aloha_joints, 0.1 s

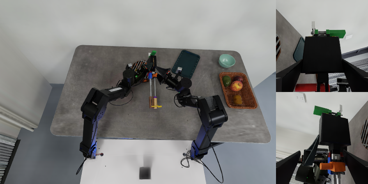R joints 14 105 48 70 -39 85, 443 -74 228, 61 79 12, 24 -3 -97, 88. L joints -31 117 71 46 15 -70, 492 -34 208, 72 -69 -3, -20 -25 95, 76. Camera -126 47 979, 49 -1 -87, 1 -100 2
[-0.533, 2.045, 1.232, 0.811, 0.263, -1.229, 0.87, 0.248, 1.836, 0.845, 1.220, -0.686, 1.475, 1.00]

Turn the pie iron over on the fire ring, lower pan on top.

[-0.512, 2.093, 1.390, 0.614, 0.168, -1.025, 0.40, 0.193, 1.752, 0.827, 1.008, -0.684, 1.306, 1.00]
